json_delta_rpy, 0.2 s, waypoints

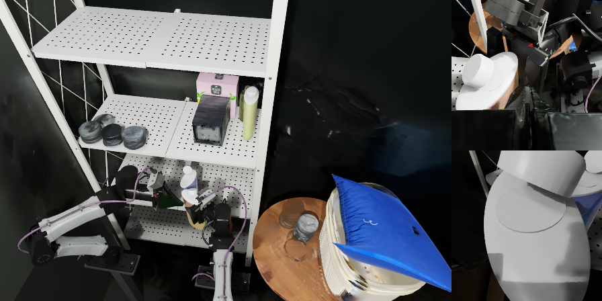R 193 -75 204, 57 82 -4, 82 -57 -2, 48. L 136 -51 298, 9 -99 -11, -100 -9 2, 0. Camera -445 -310 1234, 67 11 -73, 16 -99 0

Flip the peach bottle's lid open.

{"right": {"position": {"x": 0.0, "y": 0.0, "z": 0.2}, "rotation": {"roll": 0.0, "pitch": -0.1, "yaw": -0.1}, "grip": 0.04}, "left": {"position": {"x": 21.4, "y": -39.5, "z": -3.4}, "rotation": {"roll": -1.9, "pitch": -0.6, "yaw": 5.7}}}
